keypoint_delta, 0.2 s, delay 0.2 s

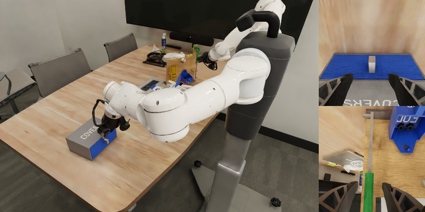R 287 549 1391, -34 54 77, -91 0 -41, 36. L -234 632 711, -34 93 18, -47 0 -88, 50. Camera 744, 0 56 83, 100 0 0

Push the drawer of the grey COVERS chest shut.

done
